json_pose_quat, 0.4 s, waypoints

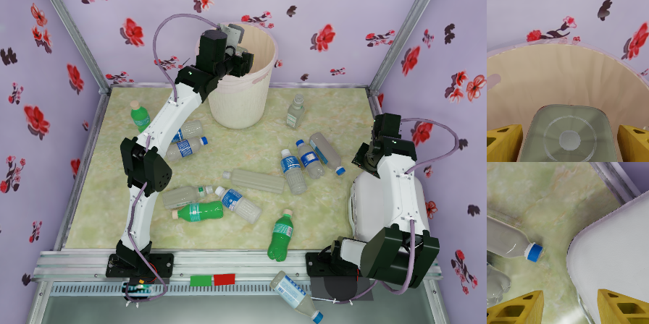R 260 -396 172, 34 -25 -91, -58 -81 1, 37. L 567 6 333, 85 -40 -34, -43 -90 0, 65. Camera -165 0 946, 49 -1 -87, -1 -100 1
{"right": {"position": [0.260, -0.396, 0.172], "rotation": [0.071, 0.930, -0.298, 0.203], "gripper": 0.037}, "left": {"position": [0.567, 0.006, 0.333], "rotation": [0.127, 0.799, -0.178, 0.561], "gripper": 0.065}}

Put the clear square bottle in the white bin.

{"right": {"position": [0.261, -0.396, 0.173], "rotation": [0.066, 0.931, -0.298, 0.201], "gripper": 0.036}, "left": {"position": [0.567, 0.005, 0.331], "rotation": [0.127, 0.801, -0.180, 0.557], "gripper": 0.089}}
